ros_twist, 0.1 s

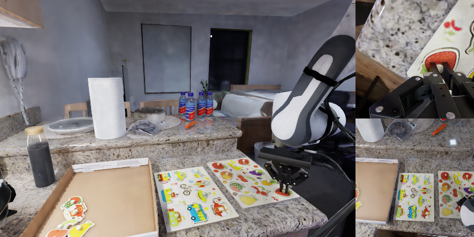R 318 -151 23, -3 -9 -100, 92 38 -6, 12. Camera 10 421 413, 87 -43 -25, -44 -90 0

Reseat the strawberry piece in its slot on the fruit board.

twist: {linear: {x: 0.007, y: 0.007, z: 0.100}, angular: {x: 0.07, y: -0.03, z: 0.00}}
gripper: {position: 0.000}
